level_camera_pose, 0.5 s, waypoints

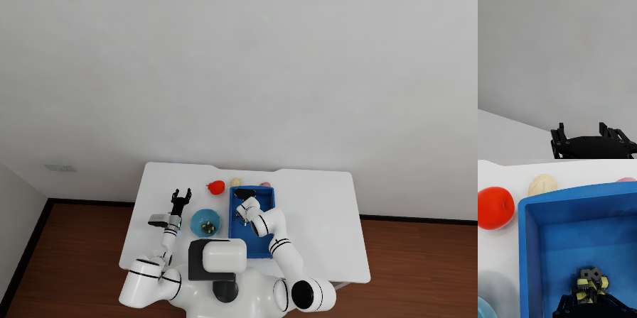R 44 1376 521, 0 97 26, 100 2 -9, 26. L -264 1263 610, 15 6 99, 92 -36 -12, 62. Camera 1417, 1 84 54, 100 -1 0
R511844380500597526600502491026 L434816402515506599592464488062

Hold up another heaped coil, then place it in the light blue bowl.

R511845382500597525600502491000
